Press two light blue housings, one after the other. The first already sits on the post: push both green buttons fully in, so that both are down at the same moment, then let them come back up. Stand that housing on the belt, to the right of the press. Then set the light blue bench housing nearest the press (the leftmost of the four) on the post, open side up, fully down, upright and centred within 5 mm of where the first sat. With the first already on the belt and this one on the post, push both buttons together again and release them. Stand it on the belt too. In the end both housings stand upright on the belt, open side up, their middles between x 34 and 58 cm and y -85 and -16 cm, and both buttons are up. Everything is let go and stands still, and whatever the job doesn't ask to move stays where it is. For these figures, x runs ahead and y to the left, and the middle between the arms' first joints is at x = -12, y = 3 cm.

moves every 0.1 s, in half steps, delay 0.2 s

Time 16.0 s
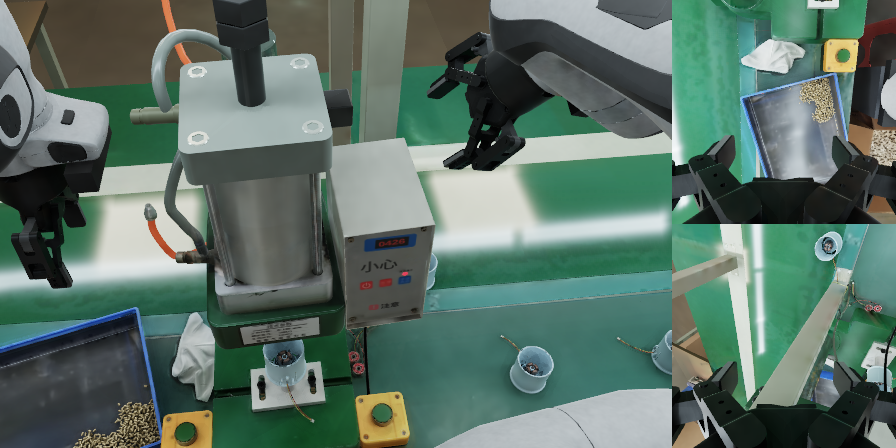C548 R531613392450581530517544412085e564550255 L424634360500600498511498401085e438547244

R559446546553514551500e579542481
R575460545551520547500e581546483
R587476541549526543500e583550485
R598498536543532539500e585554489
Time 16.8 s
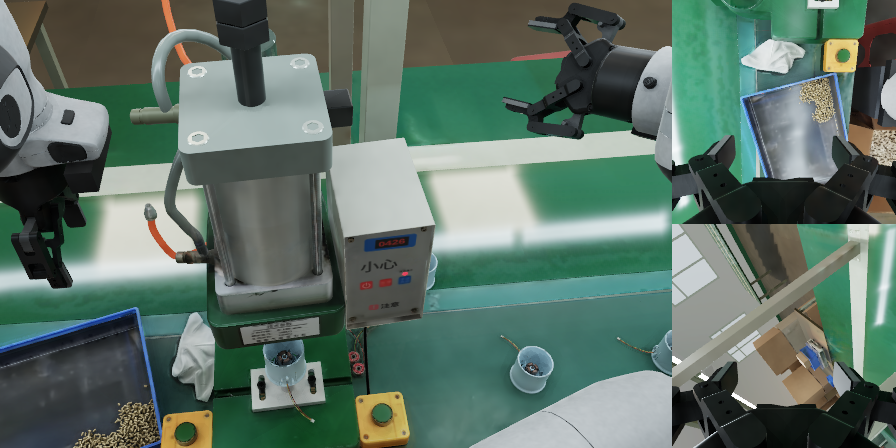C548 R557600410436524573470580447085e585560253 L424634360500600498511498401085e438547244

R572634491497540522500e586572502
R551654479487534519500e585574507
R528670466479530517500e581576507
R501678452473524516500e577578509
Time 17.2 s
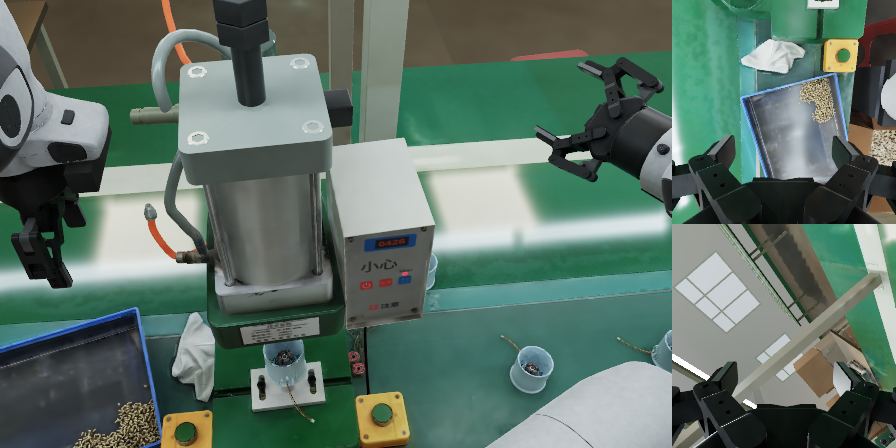C548 R572614411451515586451577459085e594566253 L424634360500600498511498401085e438547244

R474682440467516516500e575580511
R445680425463508514500e571582513
R422670413459498515500e567582516
R400656402457490517500e561582516
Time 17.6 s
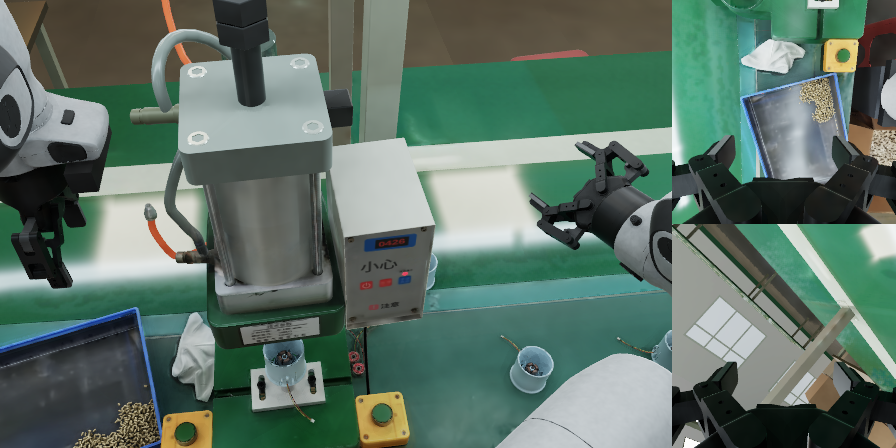C548 R576645404464526590437564456085e605575256 L424634360500600498511498401085e438547244

R383638395457484517500e557580518
R371616388459478519500e553578519
R364594384463474520500e547576519
R362572385465470522500e543574517
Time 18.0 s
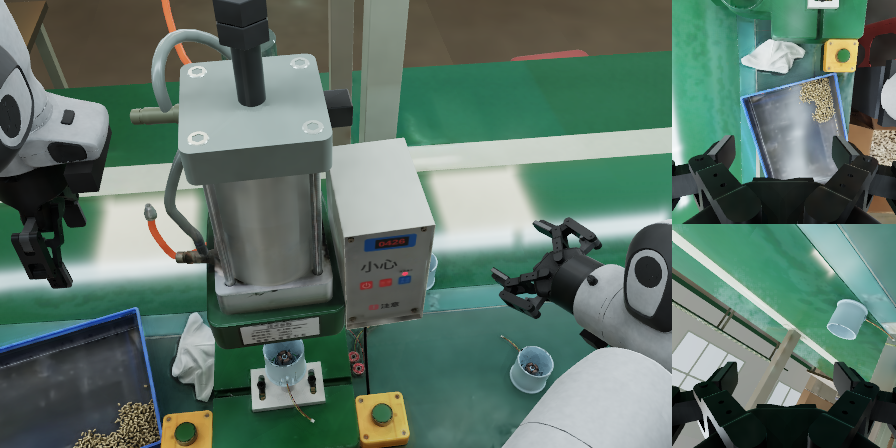C548 R565667392461542582434549443085e612583259 L424634360500600498511498401085e438547244

R364548384470468526500e537572518
R369530388474466526500e533568518
R377512396478466527500e529564516
R388498405482468527500e525558514
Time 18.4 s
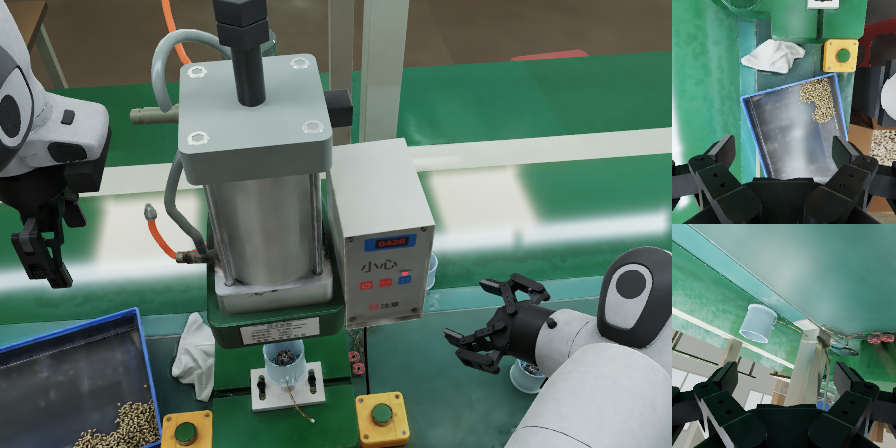C548 R544681372445554564439526425085e619592263 L424634360500600498511498401085e438547244

R398488414484470527500e523552515
R411482424488474525500e519546513
R424478435489478523500e515540511
R438476446493480518500e513534509
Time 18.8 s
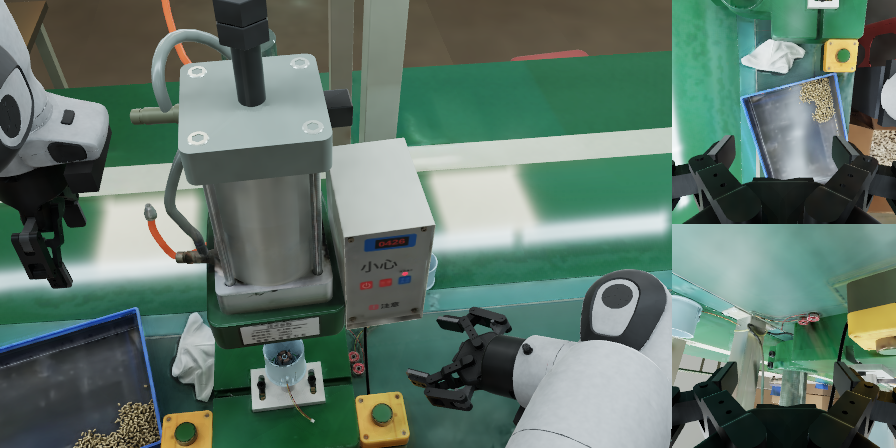C548 R529683358430552549448510415085e622598266 L424634360500600498511498401085e438547244

R451478459495484516500e508528507
R466482472499488512500e506522506
R477488481501492508500e504516504
R485490489500494506500
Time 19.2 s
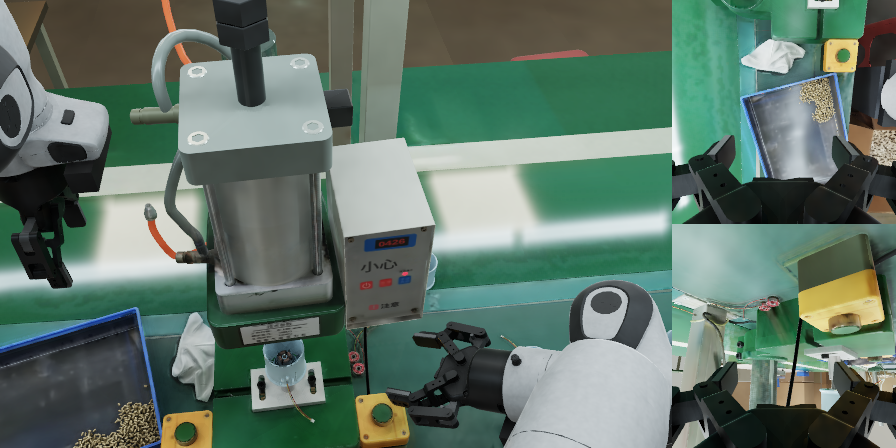C548 R521680350422549540455502411085e623602267 L424634360500600498511498401085e438547244

R490492493500496504500
R490492495
R490494495
R490494495
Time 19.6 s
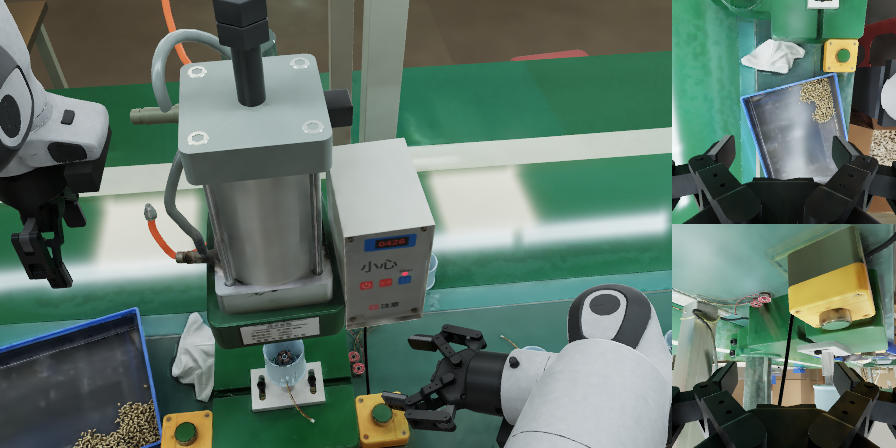C548 R520680349421548539456501410085e624602267 L424634360500600498511498401085e438547244

R492494497
R494496498
R496498500
hold
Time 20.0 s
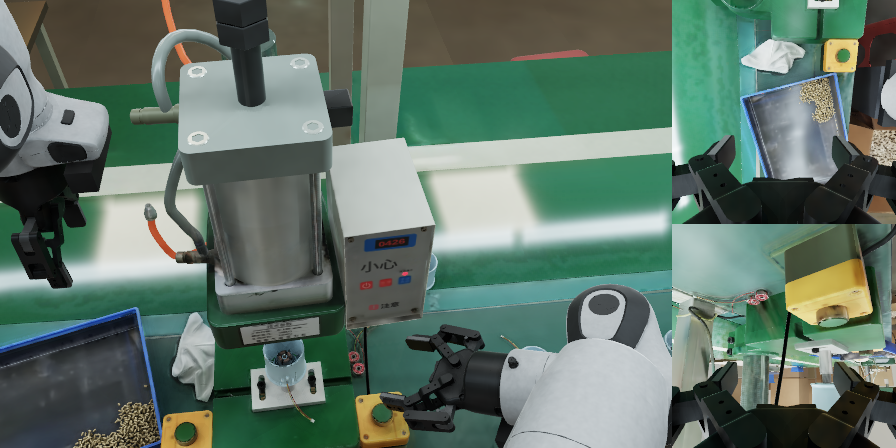C548 R519679349420547538457500410085e624602268 L424634360500600498511498401085e438547244

hold
hold
hold
hold
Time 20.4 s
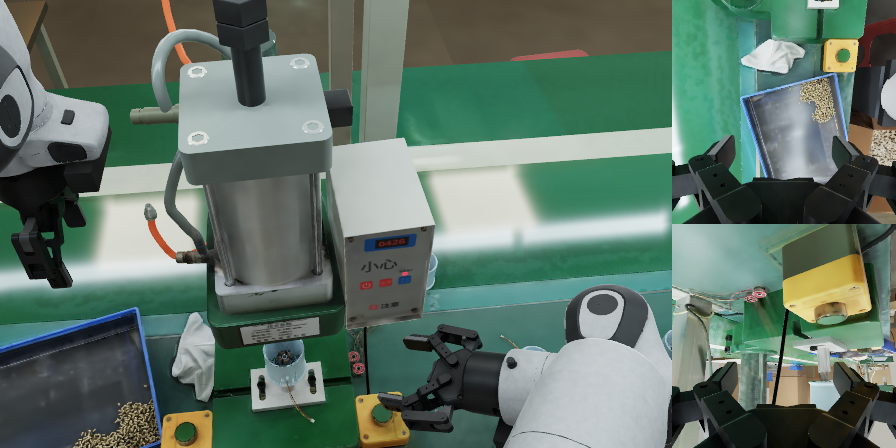C548 R519679349420546538457500410085e624603268 L424634360500600498511498401085e438547244

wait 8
R500508500500500500495 L507510490499504490492
R502514502500500500495 L517520477499508482492
R502524502500500500492 L529536458498516466481
R500530504502500500495 L540548441495520454488
R500532504 L548556429495524448477
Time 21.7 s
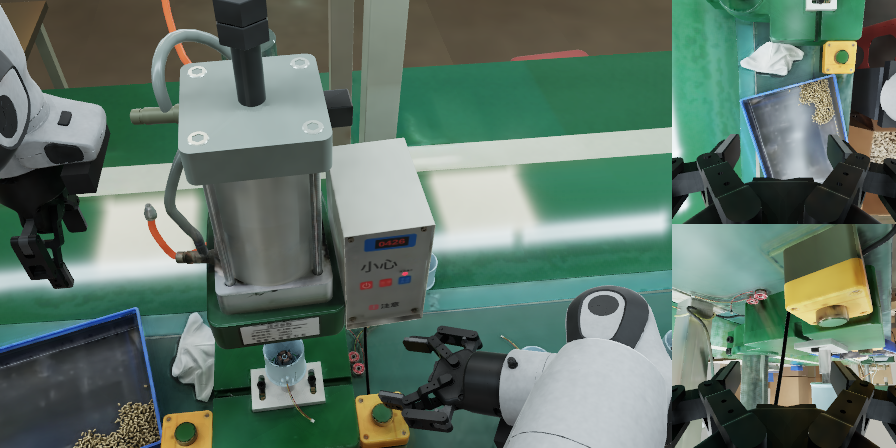C548 R519680349420546538457500410079e624604268 L424635359504600498509498400076e437547243

R498530506 L551556425497524446486
R497526508 L555554424498524444474
R497524508 L557552424498524444482
R497520508 L559552424498526442477
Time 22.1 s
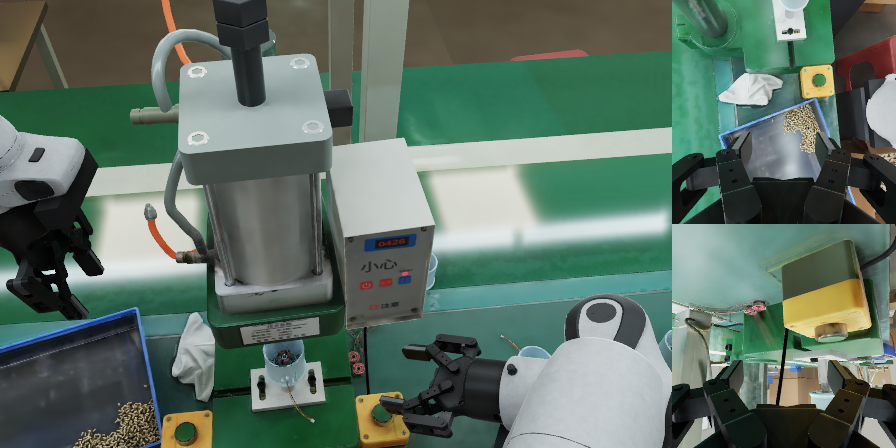C548 R519683348420547537458499409075e625605269 L428642352523597494500493400057e433548242

R497516510 L559552426498526442486
R497514510 L562556430498524442476
R497512510 L560560434496524442482
R499512510 L558568442495522446479
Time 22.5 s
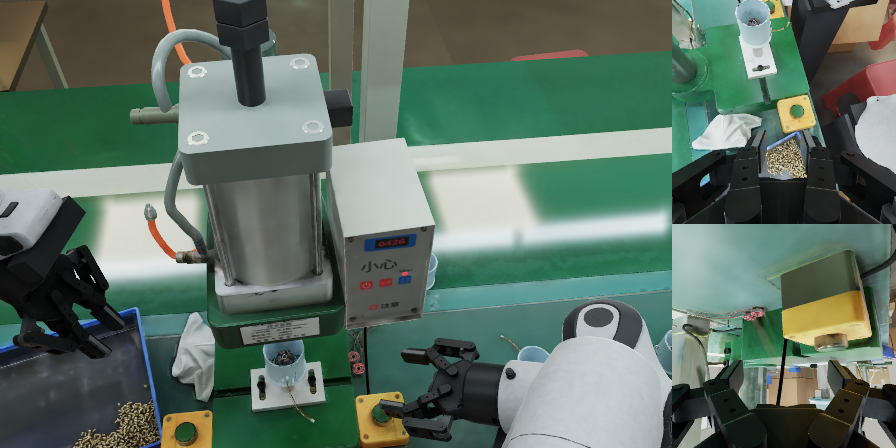C548 R519686348419546537458499409075e626608270 L435651341549586487485494401028e427549241

R499512510 L555576448493520448488
R499512510 L544568461493516458490
R497512508 L537576478494512466494
R497510508 L532586492494508472500
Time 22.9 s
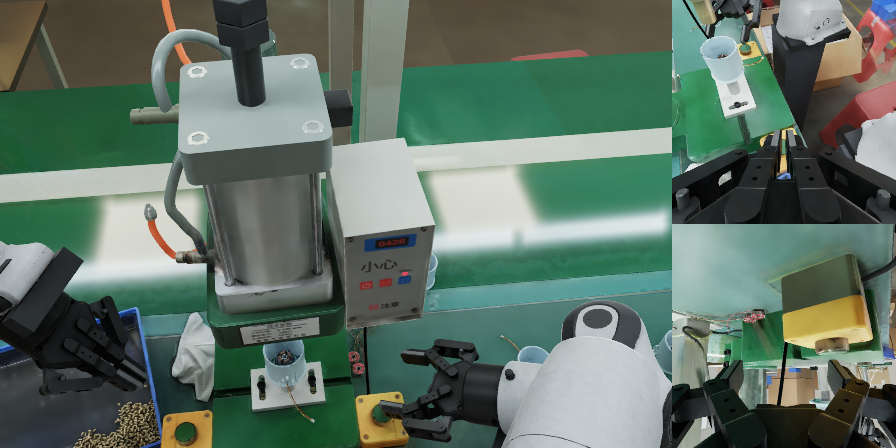C548 R519687348419546537458499409075e626609271 L443659332568570480473499404004e421547248

R497510508 L528598498494506476500
R497508510 L518586499493504484500
R499510510 L506586502494504492500
R499510510 L501580508494502494500
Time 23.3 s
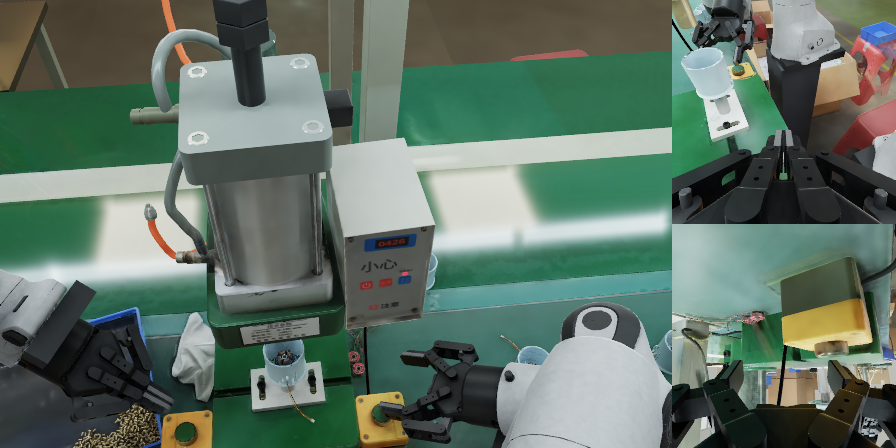C548 R519687348419546537458499409075e626609271 L449667330578559477470502405001e417542264

R499510510 L499572510496502496499e555506673
R497510510 L497568508496502498499
R499510510 L494550504
R499510510 L494542502
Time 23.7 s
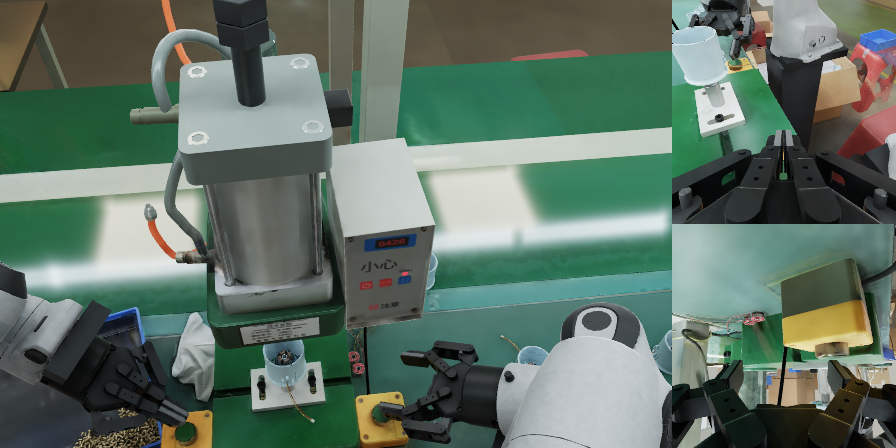C548 R519688348419546537458499409075e626609271 L452678330581554475470501405001e422540288

R499510508 L494532502
R498508506 L496528504
R500506506 L498520502
R502506506 L500518502
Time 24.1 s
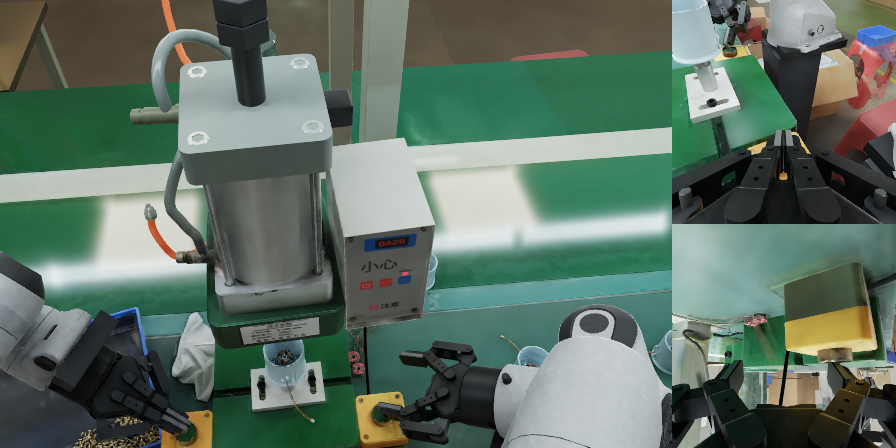C548 R519689349419546538458501409075e626610271 L451684330580554473468499405001e426542300

R504508506 L502518502
R506510506 L502520502e521516551
R506512506 L502522502e524518555
R506512506 L502520502
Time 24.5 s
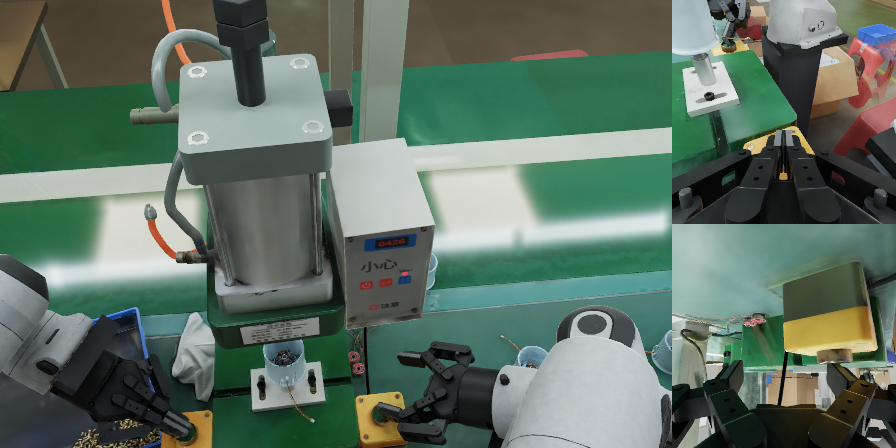C548 R518689349419545538458501409075e626611271 L451686330580554473468499405001e428543304

R506510506 L502516502
R508510505 L502512502
R510510505 L502512502
R510510505 L502512502
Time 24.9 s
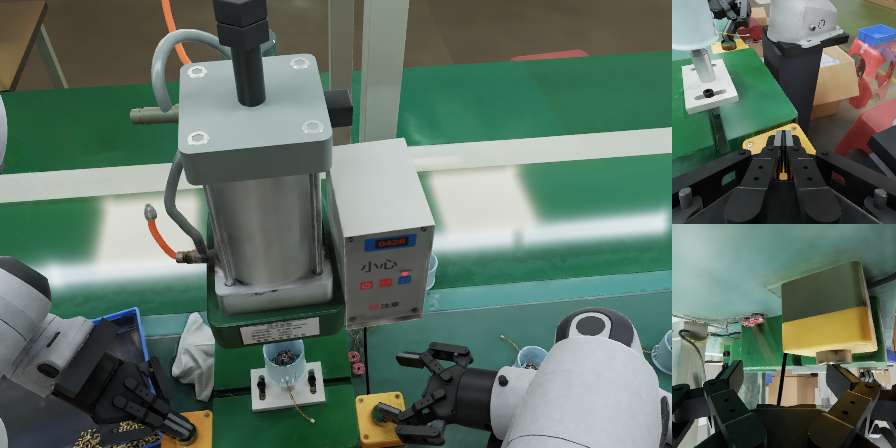C548 R518689348419545538458501409075e627612271 L451687330580553473469499405001e429544307

R510510505 L502512502
R510510505 L502512502
R510510505 L502512502
R510510505 L502512502
R510510505 L502512502
R510510505 L502512502
R510510505 L502512502
R510510505 L502512502
R510482505 L502496502
R508454503500500500500 L502480502
R494428498500496502500 L502470502
R477406487500490506500 L502458502
R462400470499486510500 L504454502
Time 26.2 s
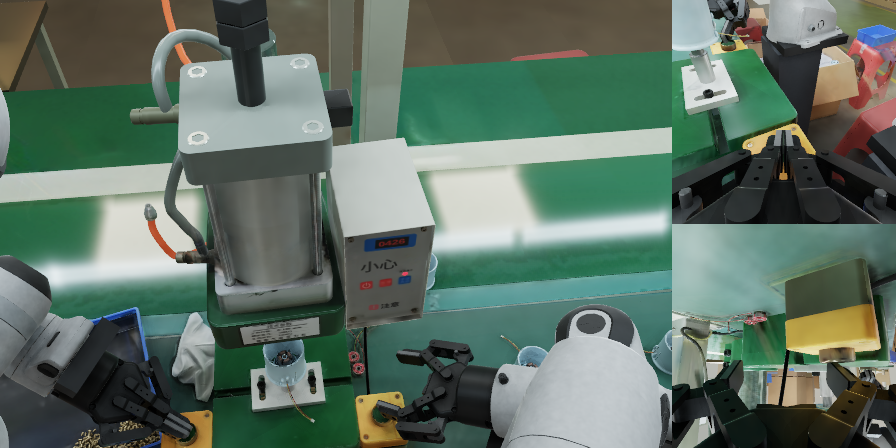C548 R518688350419545538458502409075e627611272 L451687330580553473468499405001e429544306

R441410454499480514500 L506456500
R424422445499478516500 L510458495
R412428441499474520500 L512462493
R427440451497478518500 L509470491
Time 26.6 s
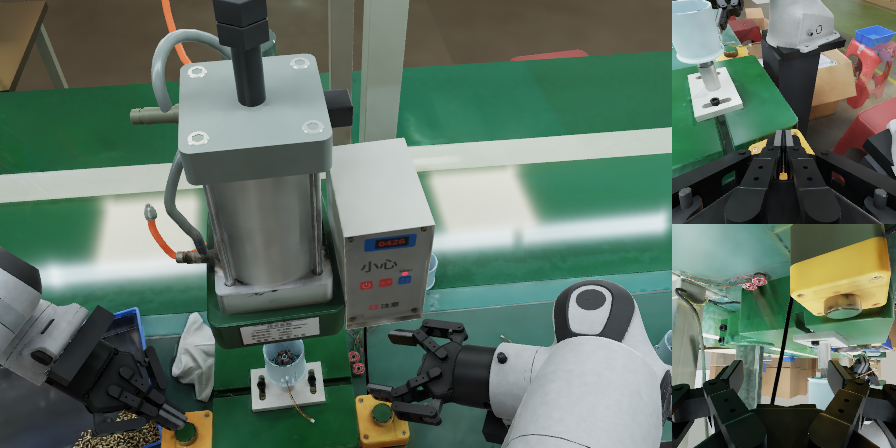C548 R514678350416541536462504407075e627610273 L450682331579554472467499406001e426542299

R421442459497478518500 L507480492
R416444467499480516500 L505486492
R420448471499482514500 L503492492
R420454479497486510500 L501494492
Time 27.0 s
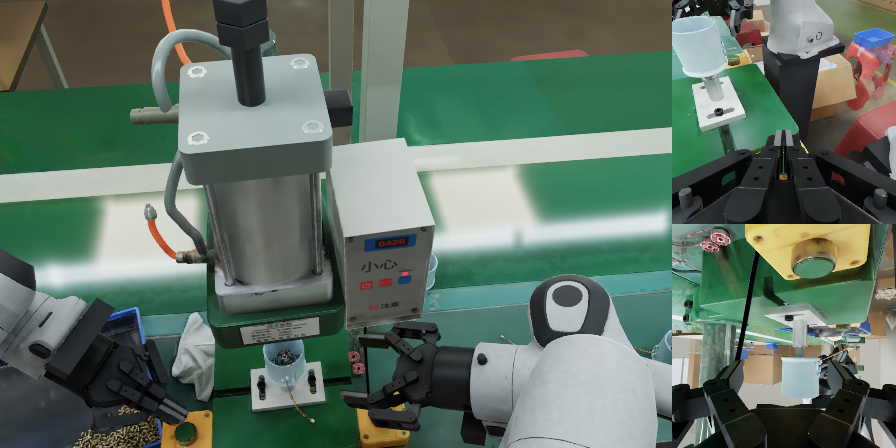C548 R505673346411535529470503405075e628613277 L451679331580554472467500406001e424541294

R427460487495490508500 L501494492
R445468489494492504500 L502494494
R453474491494494502500 L502496498
R464478494494494500500
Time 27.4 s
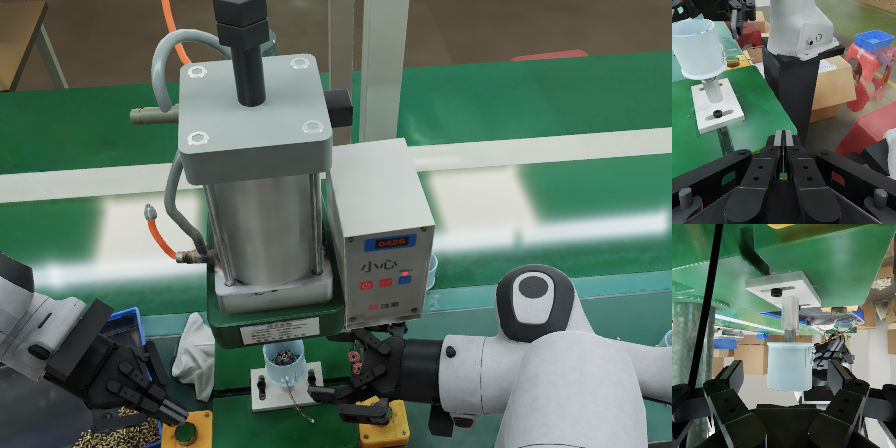C548 R493668345408530524476503403075e630616291 L452678331580553472468499405001e423541292

R468480498494496500500
R478484495494496498500
R482486493494494498500 L498504500
R484488493492492497500 L498504500
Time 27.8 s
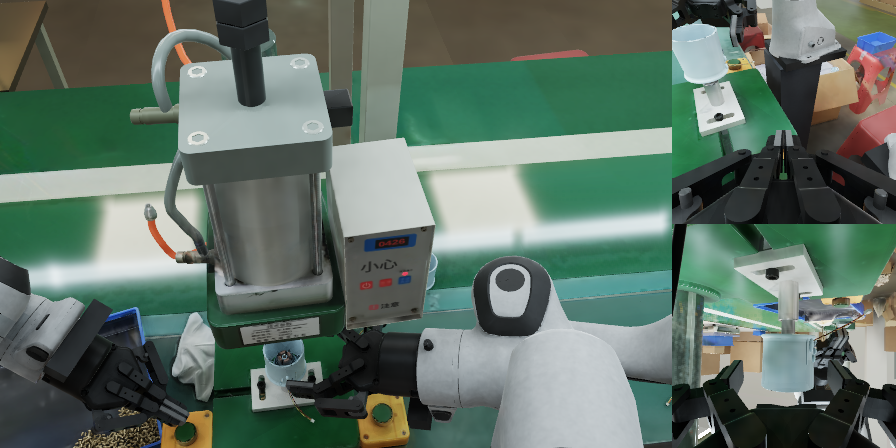C548 R487667346407528523477503403075e630615299 L452677330581553474469500405001e422540290

R486488493492490497500
R488490493494492496500
R487490491494490496500
R487490491494490496500
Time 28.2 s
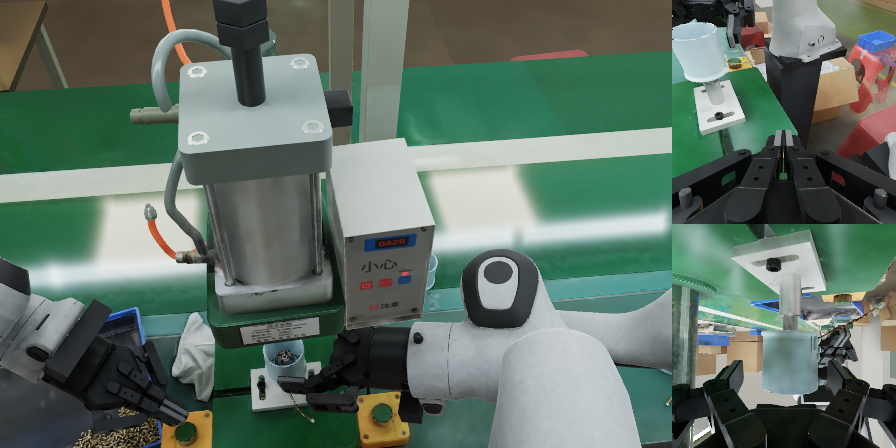C548 R484667348406528520480503402075e629615306 L452678330581553474469500405001e422540290

R489488491494490496500
R493488488494492496500
R497488486492494497500
R501488486492496497500
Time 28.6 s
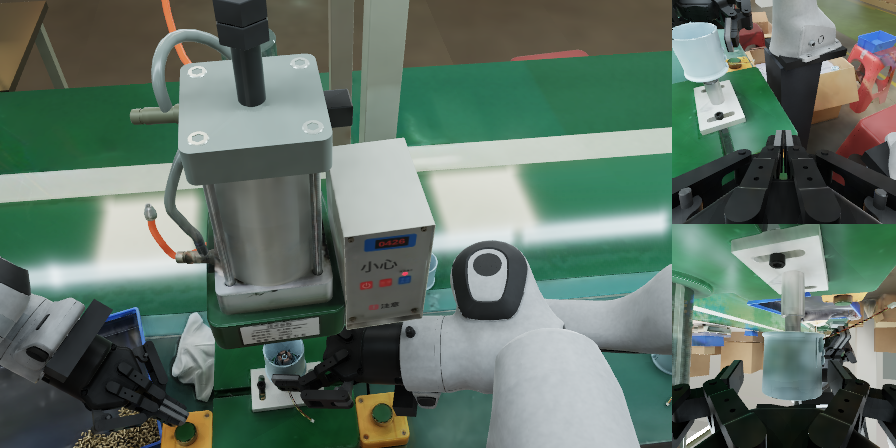C548 R482667348406529518482503402075e628614311 L452678330581553474469500405001e422540290

R505488486492498497500
R505488484494498496500
R505492484496496496500
R505496482496496496500
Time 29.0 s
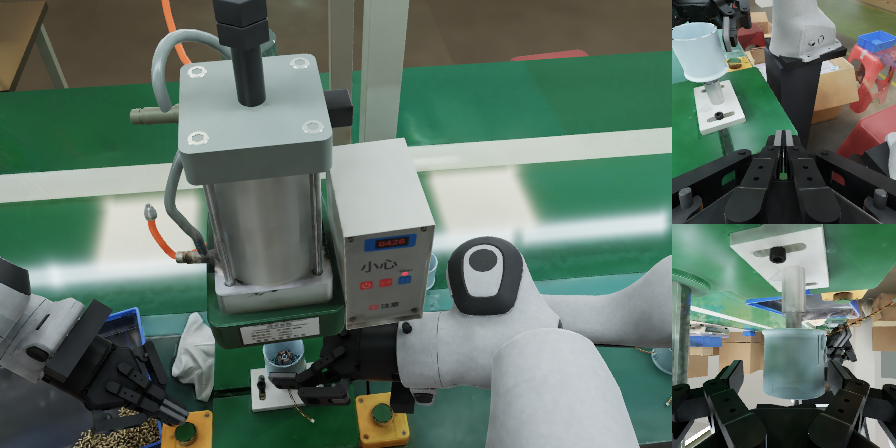C548 R481666349406529517483502401075e627614313 L452678330581553474469500405001e422540290

R505498484
R503500490
R502498494
hold
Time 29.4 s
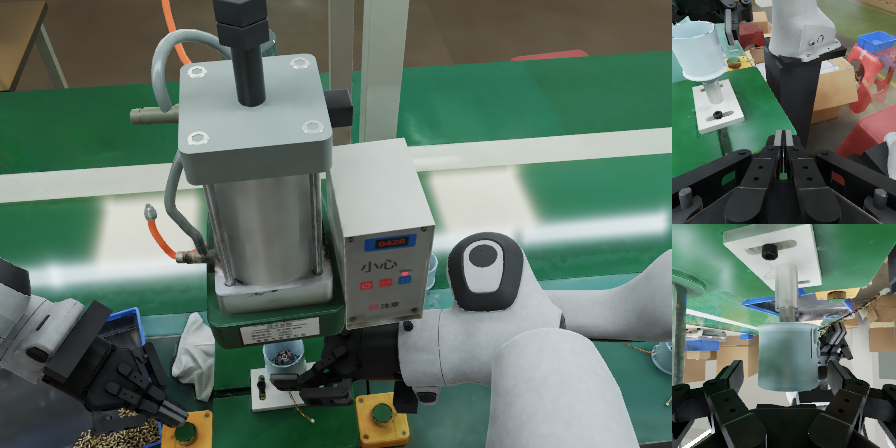C548 R482666347406531515485500401075e627611313 L452678330581553474469500405001e422541290

hold
R500496504
R500498504
R500498504
R500498504
R500498502
hold
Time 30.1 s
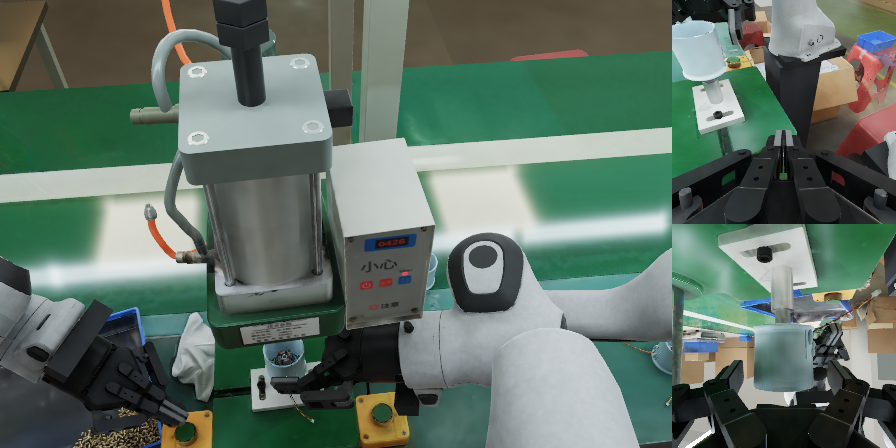C548 R482666346406532514485500401075e627610313 L452678330580553473469500405001e422541290

hold
hold
hold
R498498500502500502460
R498498500502500502460
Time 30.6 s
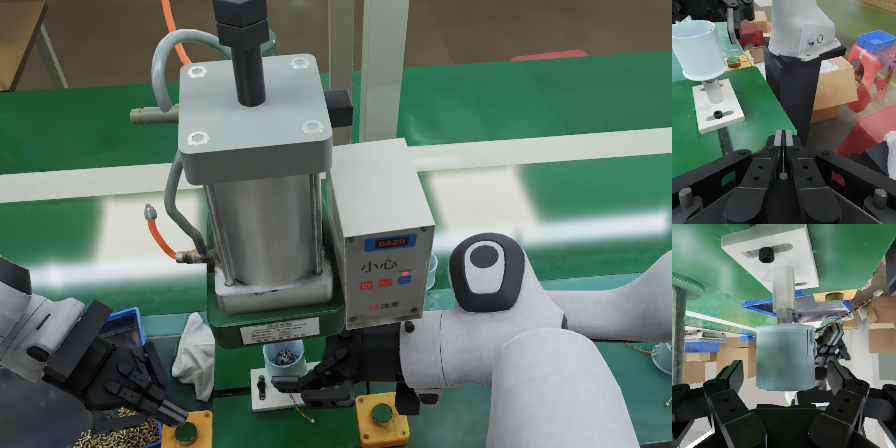C548 R482666347406532515485500401075e627610312 L452678330580553473469500405001e422541290

R500500500502500502460
R500500500502500500460
R500502500502500500460
R502504498502500500460
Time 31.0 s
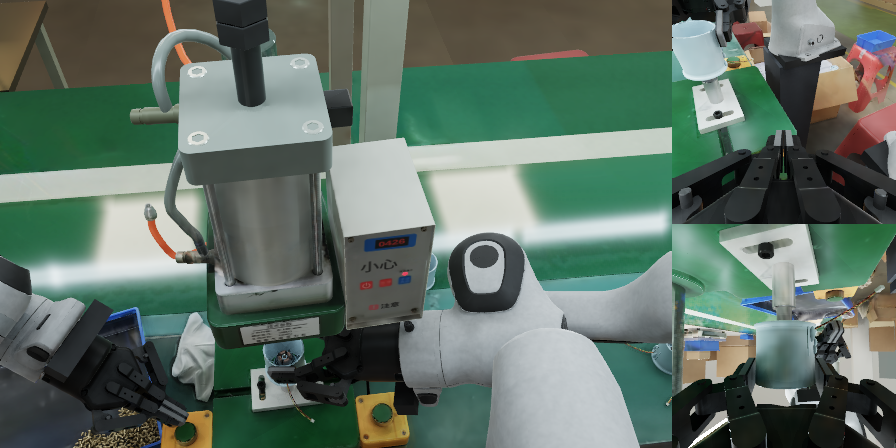C548 R482665347406531515484500401050e627611312 L452678330580553473469500405001e422541290

R502504498502500500460
R502504498500500500460
hold
hold
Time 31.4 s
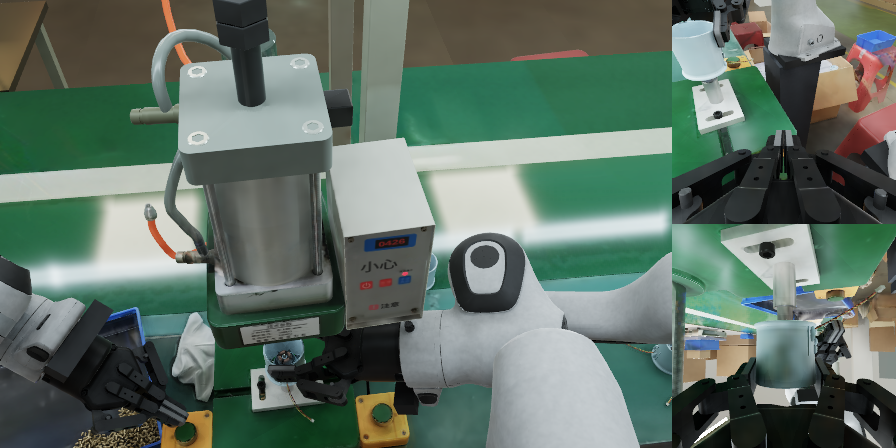C548 R482665347406531515484501401048e627611312 L452678330580553473469500405001e422541290

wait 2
R500490498
R500476498500498502490
R502462500500498504490
R504448502503500508490
R504448502501500510490
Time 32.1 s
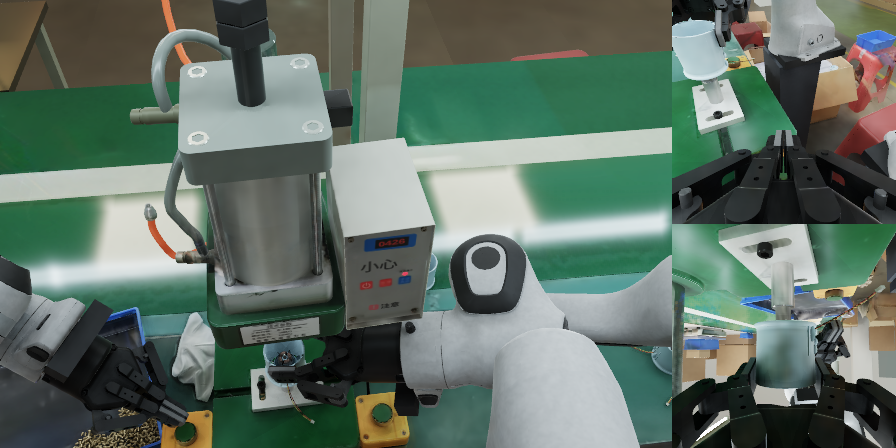C548 R482665346406530515485501401048e628612311 L452678330580553473469500405001e422541290

R502454502499500510490
R500462504499502508490
R496468504498502506490
R502474494498498506490
